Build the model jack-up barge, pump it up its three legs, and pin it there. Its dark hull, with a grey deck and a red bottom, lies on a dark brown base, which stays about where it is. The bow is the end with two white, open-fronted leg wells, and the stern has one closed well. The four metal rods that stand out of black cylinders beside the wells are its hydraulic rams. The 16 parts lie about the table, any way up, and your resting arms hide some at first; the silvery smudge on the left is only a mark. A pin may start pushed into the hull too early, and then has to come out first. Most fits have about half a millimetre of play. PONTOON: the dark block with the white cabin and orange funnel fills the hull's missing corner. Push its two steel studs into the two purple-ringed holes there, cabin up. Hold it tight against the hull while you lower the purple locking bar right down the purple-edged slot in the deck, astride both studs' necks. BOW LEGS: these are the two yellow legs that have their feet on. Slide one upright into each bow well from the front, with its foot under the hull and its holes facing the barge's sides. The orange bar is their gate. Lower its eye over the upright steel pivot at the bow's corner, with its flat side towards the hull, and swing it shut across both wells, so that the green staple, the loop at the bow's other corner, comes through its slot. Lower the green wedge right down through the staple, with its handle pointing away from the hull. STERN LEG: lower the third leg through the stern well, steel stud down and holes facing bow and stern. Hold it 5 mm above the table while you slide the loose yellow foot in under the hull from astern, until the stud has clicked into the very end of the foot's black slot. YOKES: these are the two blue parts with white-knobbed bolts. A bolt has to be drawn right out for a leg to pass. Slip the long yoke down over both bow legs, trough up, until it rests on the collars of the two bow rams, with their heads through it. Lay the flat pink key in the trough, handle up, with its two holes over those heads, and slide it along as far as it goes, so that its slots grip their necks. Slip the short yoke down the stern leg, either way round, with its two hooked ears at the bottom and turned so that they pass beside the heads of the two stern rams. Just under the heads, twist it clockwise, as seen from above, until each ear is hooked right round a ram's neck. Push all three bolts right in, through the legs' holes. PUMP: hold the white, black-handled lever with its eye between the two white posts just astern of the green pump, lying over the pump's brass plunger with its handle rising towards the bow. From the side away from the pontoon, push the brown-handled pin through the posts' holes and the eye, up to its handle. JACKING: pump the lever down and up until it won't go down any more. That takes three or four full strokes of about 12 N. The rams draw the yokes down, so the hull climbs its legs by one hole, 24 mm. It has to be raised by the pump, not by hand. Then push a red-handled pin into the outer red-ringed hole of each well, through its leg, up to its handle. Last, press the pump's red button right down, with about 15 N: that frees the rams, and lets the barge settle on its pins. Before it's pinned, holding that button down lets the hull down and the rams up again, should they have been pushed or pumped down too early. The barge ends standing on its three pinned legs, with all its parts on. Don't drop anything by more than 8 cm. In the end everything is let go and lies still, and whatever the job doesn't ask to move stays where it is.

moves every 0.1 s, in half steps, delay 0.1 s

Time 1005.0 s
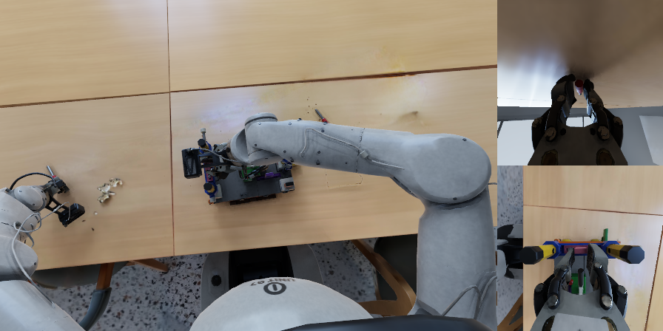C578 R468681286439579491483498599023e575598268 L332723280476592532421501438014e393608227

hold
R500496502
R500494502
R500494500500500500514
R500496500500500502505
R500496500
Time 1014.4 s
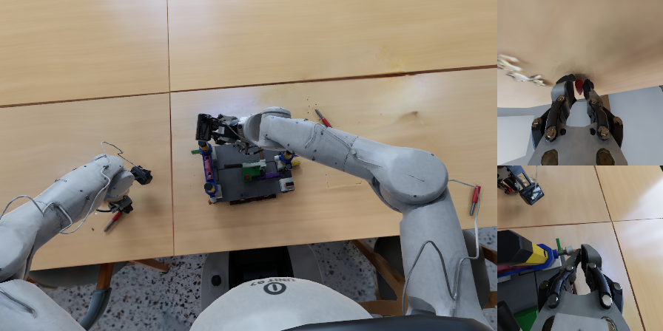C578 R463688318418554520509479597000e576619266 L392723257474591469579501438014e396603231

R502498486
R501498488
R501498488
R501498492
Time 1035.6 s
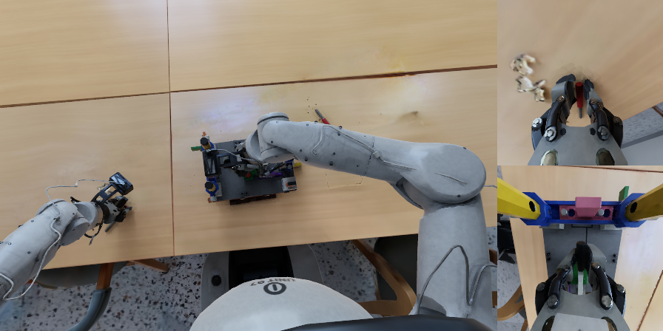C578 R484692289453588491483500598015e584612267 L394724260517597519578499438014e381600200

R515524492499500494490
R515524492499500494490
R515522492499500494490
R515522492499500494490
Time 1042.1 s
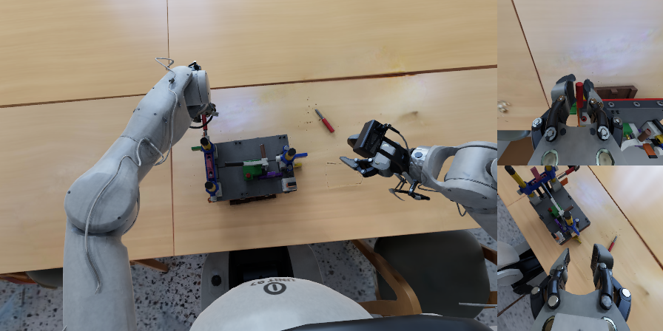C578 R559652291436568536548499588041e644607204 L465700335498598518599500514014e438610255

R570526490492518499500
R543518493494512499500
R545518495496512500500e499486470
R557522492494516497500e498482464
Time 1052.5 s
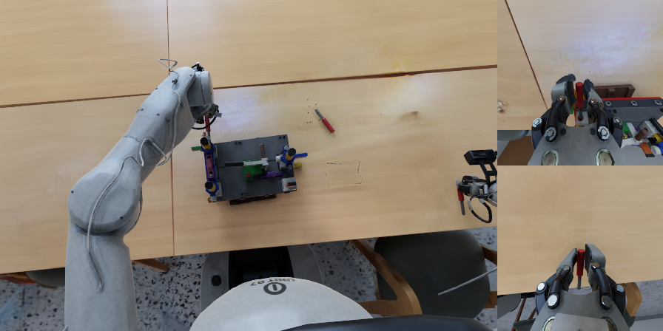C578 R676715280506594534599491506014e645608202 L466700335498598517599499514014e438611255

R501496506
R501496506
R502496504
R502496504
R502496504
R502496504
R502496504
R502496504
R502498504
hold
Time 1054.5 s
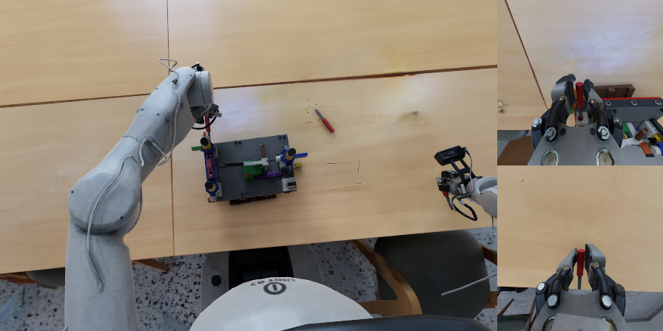C578 R658714283502594534593485534014e645606199 L466700335498598517599499514014e438611255

R441496507498476496490
R439496507498474496490
R431496504497470494490
R437496505498476496490
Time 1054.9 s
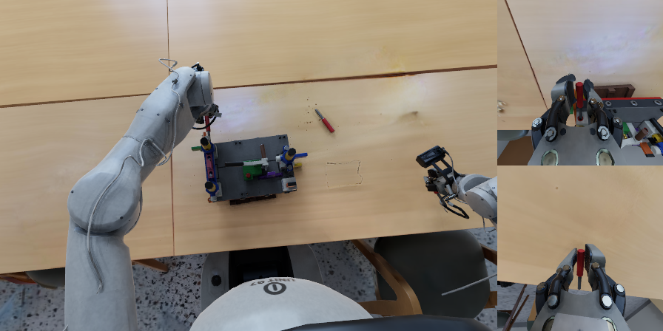C578 R646713284500594533584482551014e645606199 L466700335498598517599499514014e438611255

R437496505500476498490
R431498502498472498490
R432498500498474500490
R434496501498474498490
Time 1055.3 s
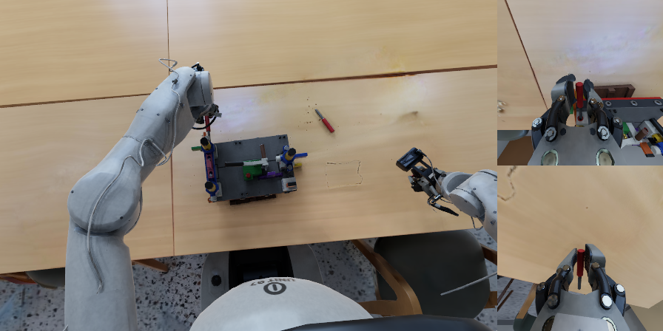C578 R633712285496595532573480566014e645607201 L466700335498598517599499514014e438611255

R430496498498472498490
R432498498500474500490
R434498497500474498490
R428498496498470498490
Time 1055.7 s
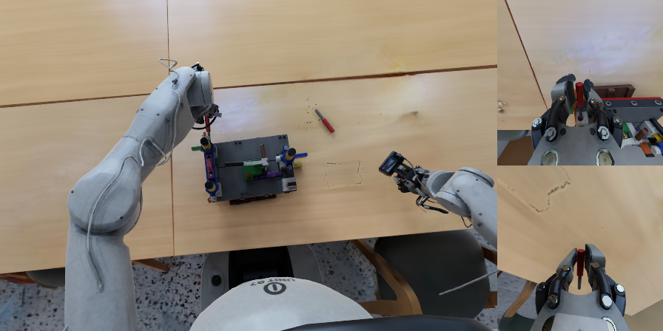C578 R621711285492595531559479578014e645607202 L466700335498598517599499514014e438611255

R430498496498474500490
R434498497500474498490
R428498496498472498490
R432498496498474500490
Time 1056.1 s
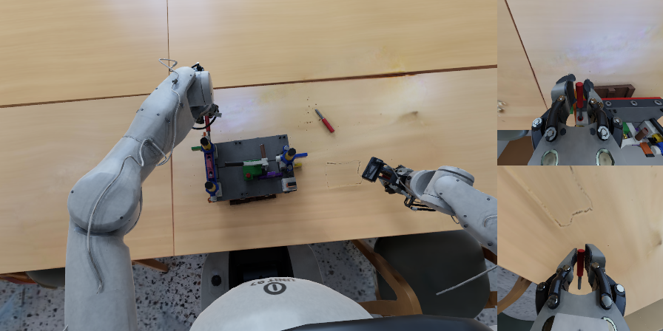C578 R608711284488595528542479588014e644609206 L466700335498598517599499514014e438611255

R434496499500474498490
R430496496500472498490
R430496496498474498490
R434496493498474498490
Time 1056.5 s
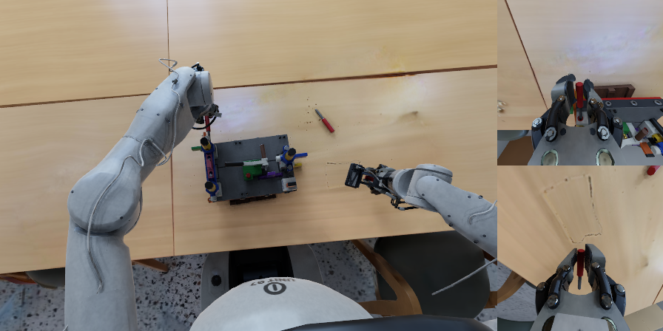C578 R594710284484596525525479595014e643611211 L466700335498598517599499514014e438611255

R429494488500470498490
R437496487500474498490e492522517
R438496483500474502490e492522513
R433500472498472504490
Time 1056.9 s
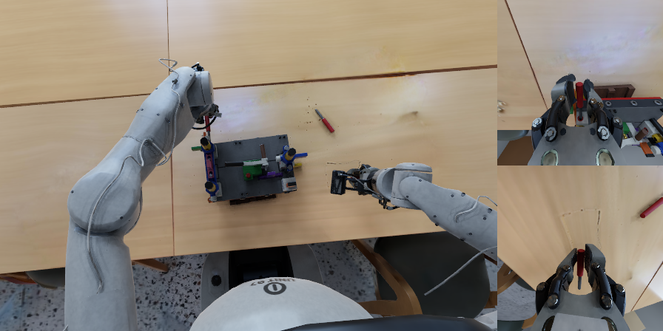C578 R582709283482596522506478597014e641614216 L466700335498598517599499514014e438611255

R439500471497474506490
R441494471499476506490
R440494463499474508490
R438496461499474508490
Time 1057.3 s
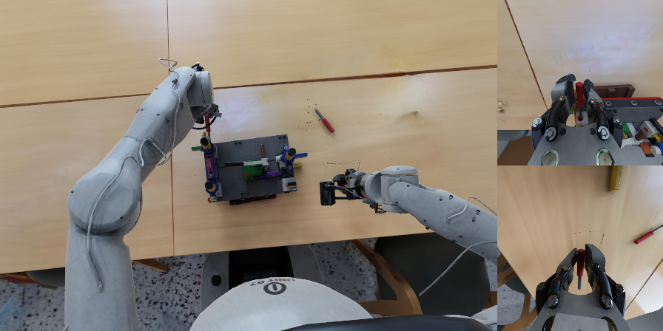C578 R570708278474595518489479597013e640616218 L466700335498598517599499514014e438611255

R442498459497474508490
R439496455497472508490
R444496458497476508490
R443494455497476508490
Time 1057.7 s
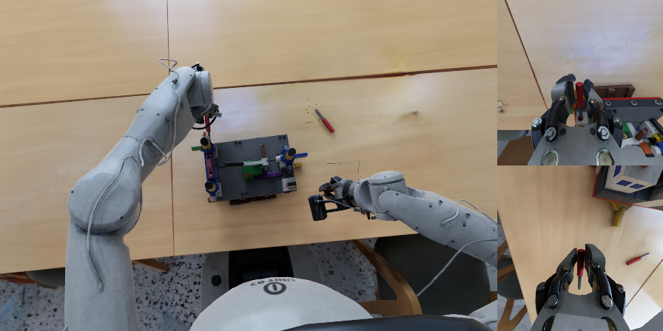C578 R558706271466593512473478594013e639618221 L466700335498598517599499514014e438611255

R441494453499472508490
R443494455499474508490
R445496456497474508490
R439494453497472508490
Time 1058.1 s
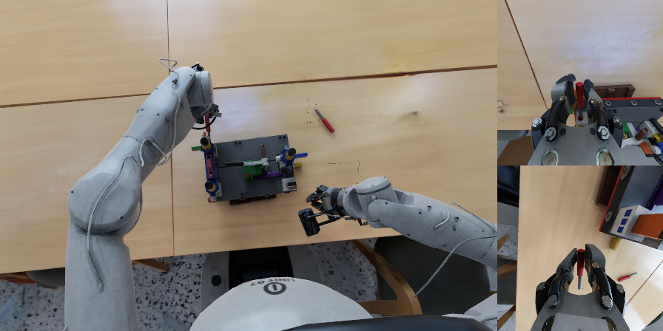C578 R547705263460592505457476587013e637620224 L466700335498598517599499514014e438611255

R443496455499476508490e484526518
R443494455499474508490e482528518
R439494453497472508490
R440492459497476508490
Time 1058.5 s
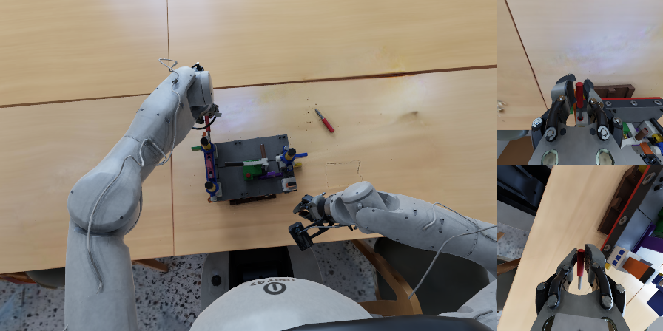C578 R536704255455589497443474578013e634625228 L466700335498598517599499514014e438611255

R440494461499474508490
R438494461499472508490
R443494466499476508490
R445494472505474513490e470504537
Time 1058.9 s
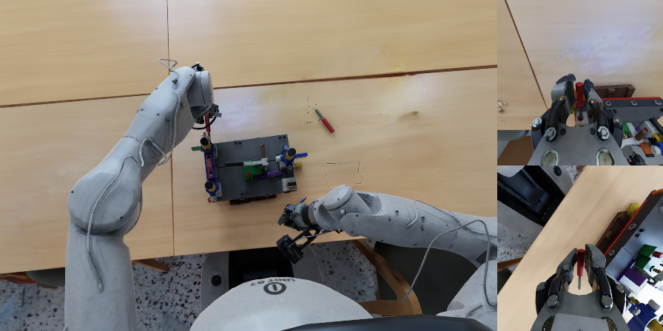C578 R523702247452587488431471567013e628629234 L466700335498598517599499514014e438611255

R439496471508468515490e470500539
R437496473510466515490
R434494475512466517490
R434494477510468517490
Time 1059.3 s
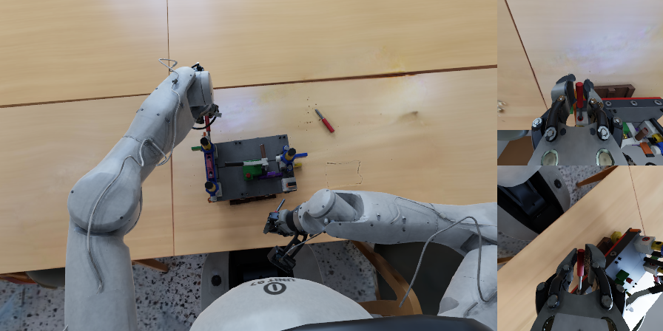C578 R511700242445582482422459548013e621631242 L466700335498598517599499514014e438611255

R434494477510468517490e451498547
R432496478512466517490e446490550
R436496479512466515490
R434496481510468515490
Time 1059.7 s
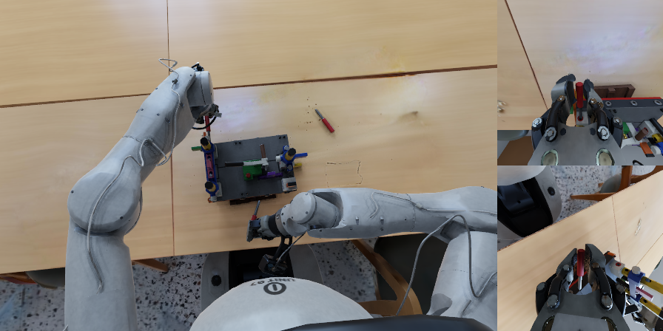C578 R497699238440576475420445525013e612631250 L466700335498598517599499514014e438611255

R434496481510468515490
R461500488507480509490
R467500490505484509490
R463498488507480511490
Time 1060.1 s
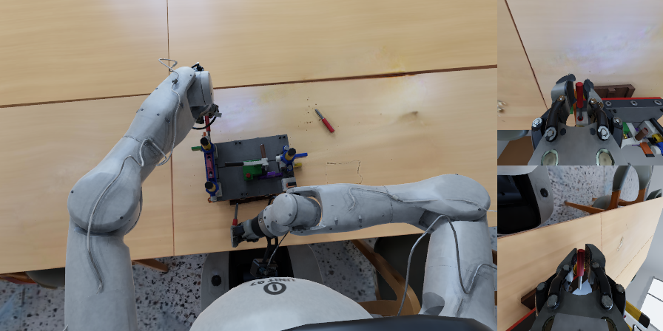C578 R486698235438572468423437506013e602632256 L466700335498598517599499514014e438611255

R461496488507480509490
R477500491504488504490
R483506504504490504490
R487510513505490507490
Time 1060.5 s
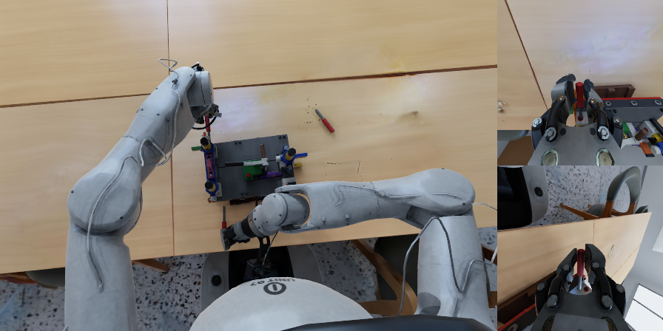C578 R480697233438570464427432495013e596631259 L466700335498598517599499514014e438611255

R488508515505492507490
R493508511504492504490
R493508511504492502490
R491508511504494502490
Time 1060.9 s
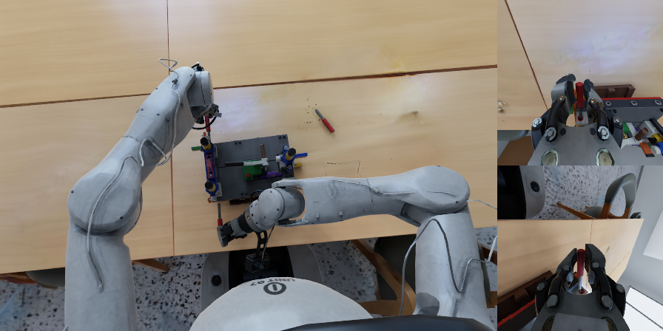C578 R477698235437568462430429488013e593631260 L466700335498598517599499514014e438611255

R491506509504494504490
R495506508504494504490
R500504504
hold
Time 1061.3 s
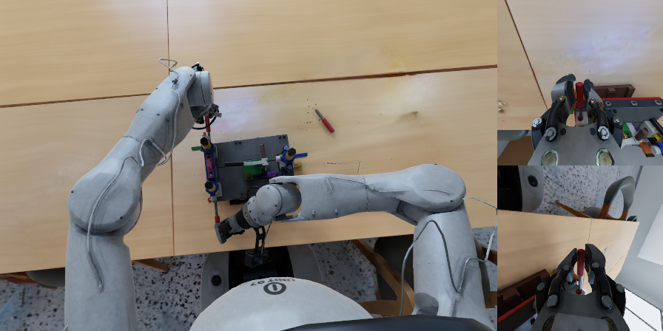C578 R476699237437567461433428484013e591630261 L466700335498598517599499514014e438611255

hold
hold
R500502500498500500490 L498498500502502502490
R500500504496500500490
R499498508 L496498500
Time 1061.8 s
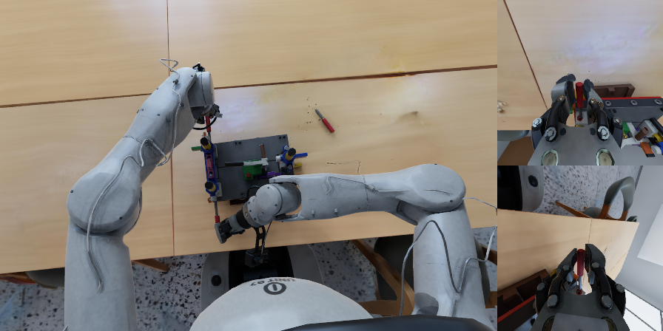C578 R476699237437567461433428484013e591630261 L467700334499598518599499513014e438611255

R499496508496500500490 L494498499
R499496508 L494498501
R499496510496500500490 L494498501
R499496506 L494498501
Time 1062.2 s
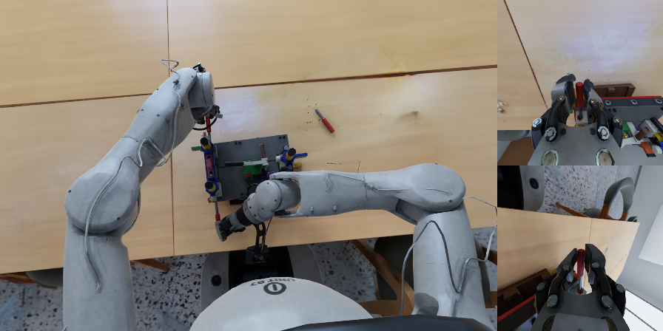C578 R476699239438566459432428486013e591630261 L467700334498598518599499513014e438610255

R498498504 L494498501
L494500501
L494500501
L494500501
L496500502
L496500502
L496500502
L496500502
L496500502
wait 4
R500498502 L498500500502498502490
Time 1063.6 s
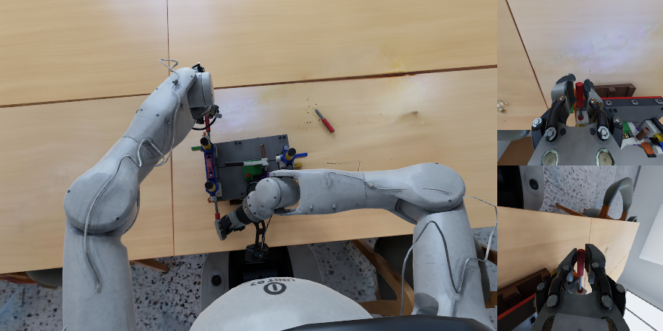C578 R476699239438566458432428486013e590629261 L466700334498598518599500513014e437610255

R500498504
R499498506 L500500496
R499498506 L500500496
R499498508 L501498494
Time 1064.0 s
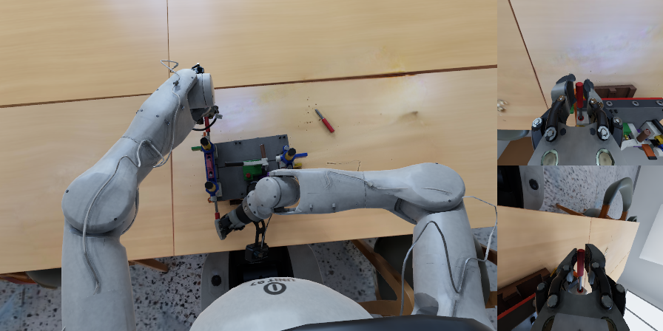C578 R476699240438566458432428487013e590629261 L466700334497598519599501514014e437610255

R499498508 L503498494
R499498510 L503498494
R499498508 L503500494
R499500510 L503500492
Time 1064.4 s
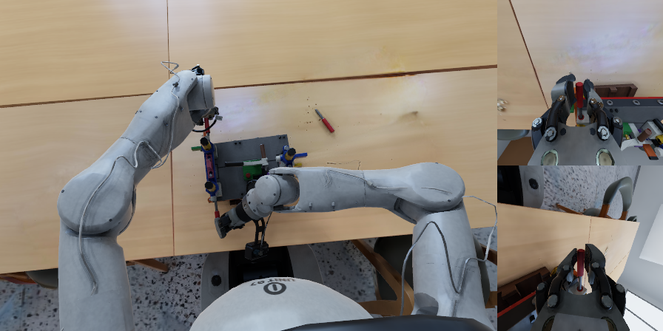C578 R476699241438566458432428487013e590629261 L466700333496598519599501514014e435609255

R499500512 L501500492
R498500514 L501500490
R498500514 L501500492
R501500512 L501500490
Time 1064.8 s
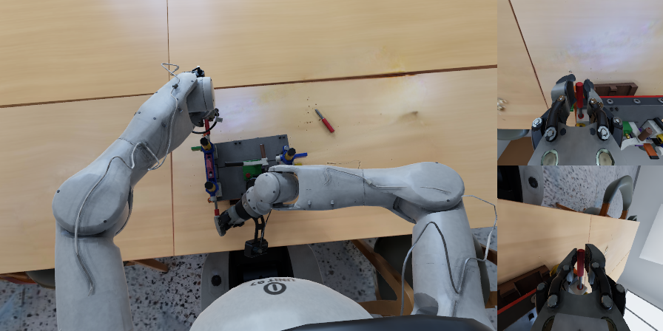C578 R475699242438566458432428487013e590629262 L466700332497598519599501514014e434609255

R501500512 L501500488
R499500510 L501500490
R499500512 L501500492
R501500512 L501500490
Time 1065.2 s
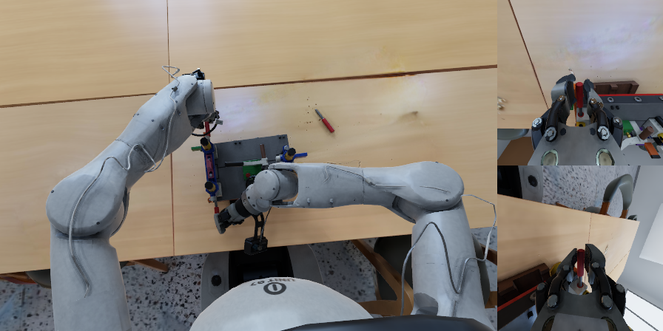C578 R475699244438566458432427487013e589629262 L466700330497598519599501514014e432609254

R501500510 L501500492
R501500506 L500500496
R500500504
hold
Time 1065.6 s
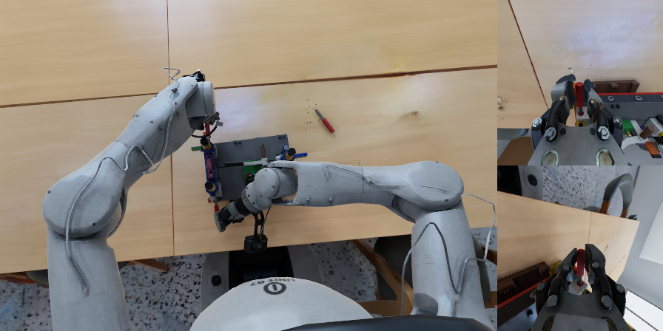C578 R475699245438566458432427487013e589628262 L466700329497598519599501514014e431608254

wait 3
R501500506 L502500496
R501500508 L505500492
R499500512 L505500489
R498500514 L506500487
R498500514 L506500487
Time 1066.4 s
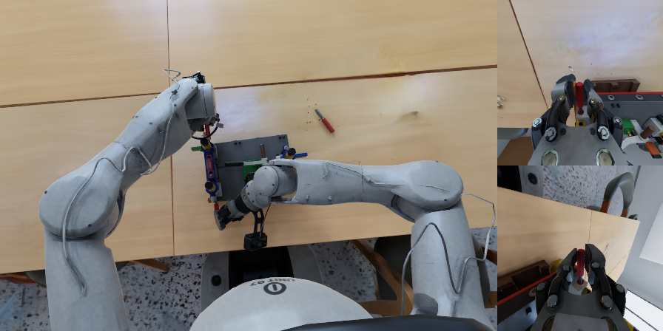C578 R475699247438566458432428487013e588628262 L467700328496598519599501514014e430608254

R499500508 L505500492
R499500508 L505500491
R499498510 L505500489
R499498512 L506500487
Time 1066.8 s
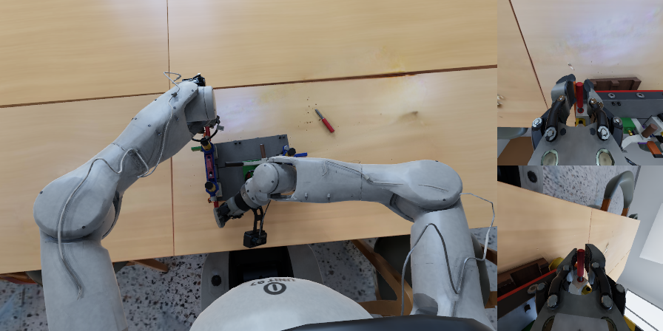C578 R475699248438566458432428487013e588628262 L467700326496598519599501514014e428608253

R499500510 L505500491
R499500510 L505500491
R499500512 L503500488
R499498512 L505500489
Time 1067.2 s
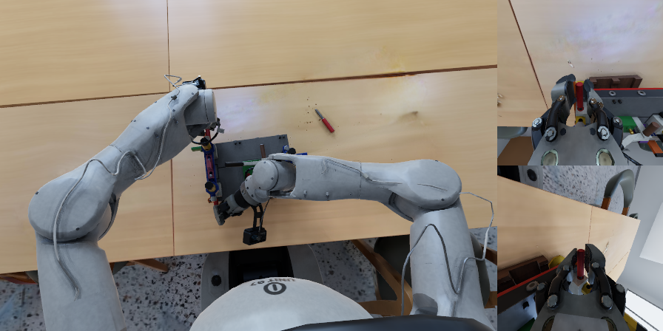C578 R475699250438566458432428487013e587628263 L467700324496598519599501514014e426608252

R499498512 L505500489
R499500512 L505500489
R499500512 L505502491
R499500510 L507502493
